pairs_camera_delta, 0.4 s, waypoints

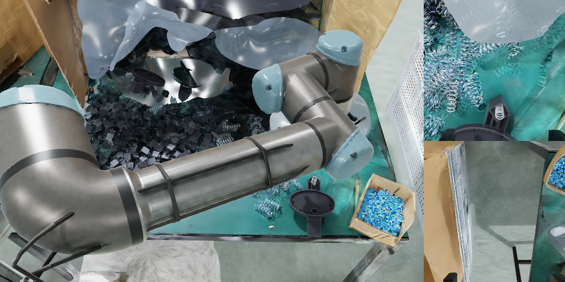R 575 -62 529, 8 11 99, -100 -2 8, 88. L 238 62 854, 7 72 69, 99 -12 2, 88. Camera 842, -5 -57 -82

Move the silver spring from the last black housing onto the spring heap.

L: position x=+2 y=+13 z=+20 rotation rx=+8.0 ry=-0.7 rz=+0.8 grip=-40
